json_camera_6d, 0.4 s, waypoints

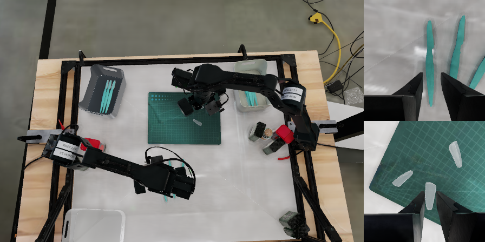R 72 -68 1016, 0 27 96, -85 51 -14, 12. L -74 221 953, -3 25 97, 98 -17 7, 21. Camera 1017, 1 -26 -97
{"right": {"position": [0.072, -0.068, 1.016], "rotation": [0.531, 0.816, -0.228, -0.848, 0.512, -0.139], "gripper": 0.012}, "left": {"position": [-0.074, 0.221, 0.953], "rotation": [-0.187, -0.952, 0.242, 0.982, -0.174, 0.074], "gripper": 0.021}}

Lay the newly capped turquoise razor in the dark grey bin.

{"right": {"position": [0.072, -0.069, 1.016], "rotation": [0.531, 0.817, -0.226, -0.848, 0.512, -0.140], "gripper": 0.000}, "left": {"position": [-0.075, 0.227, 0.981], "rotation": [-0.200, -0.950, 0.242, 0.980, -0.187, 0.076], "gripper": 0.021}}
